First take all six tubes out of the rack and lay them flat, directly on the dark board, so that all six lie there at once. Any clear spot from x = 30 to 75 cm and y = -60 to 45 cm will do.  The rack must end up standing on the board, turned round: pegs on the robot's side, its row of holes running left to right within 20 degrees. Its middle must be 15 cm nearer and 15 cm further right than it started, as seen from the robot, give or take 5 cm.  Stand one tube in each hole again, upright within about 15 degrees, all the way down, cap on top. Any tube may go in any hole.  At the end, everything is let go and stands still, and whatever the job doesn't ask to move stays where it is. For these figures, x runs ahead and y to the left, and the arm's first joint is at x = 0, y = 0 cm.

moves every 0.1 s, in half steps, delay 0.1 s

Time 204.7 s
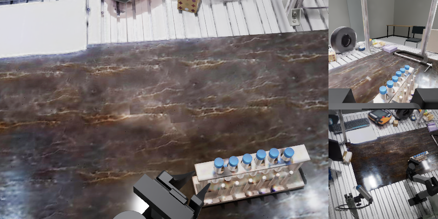C560 R517668311565505576576500435033

R502484491
R502484491
R500486494
R501494496
hold
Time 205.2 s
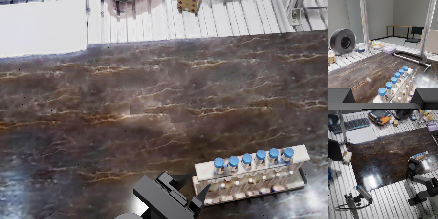C560 R517666310566504575575502434033

hold
hold
hold
hold
hold
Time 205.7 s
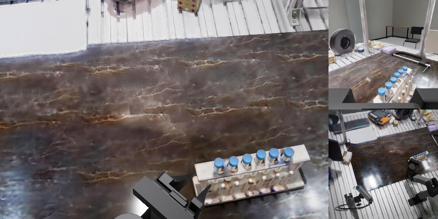C560 R517666310566504575575502434033

hold
hold
hold
hold
hold
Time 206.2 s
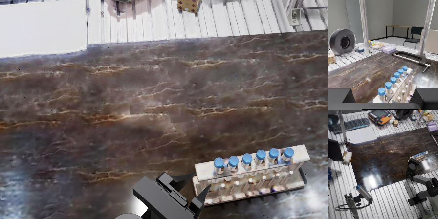C560 R517666310566504575575502434033

hold
hold
hold
hold
hold
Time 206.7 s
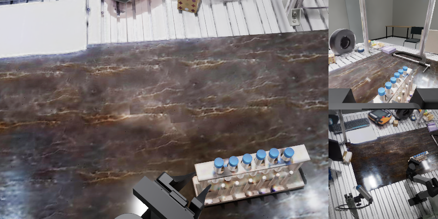C560 R517666310566504575575502434033

done
